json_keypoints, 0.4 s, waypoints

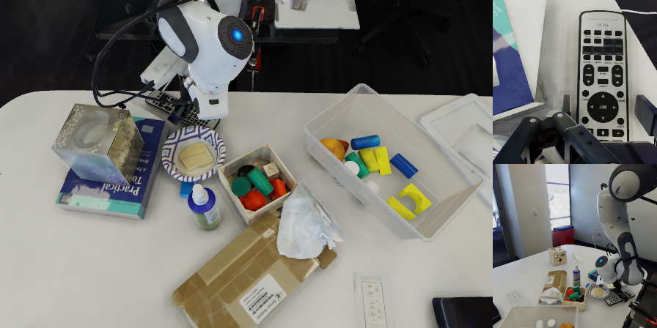R 316 -101 19, -21 -45 -86, -89 45 -2, 66. Camera 810 64 687, -45 0 -89, 1 100 0
{"arm": {"points": [341.3, -46.2, 123.0, 354.0, -120.3, 19.9, 277.0, -81.2, 18.5]}}

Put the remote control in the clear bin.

{"arm": {"points": [341.3, -46.1, 123.0, 335.9, -111.1, 19.7, 295.1, -90.4, 19.0]}}
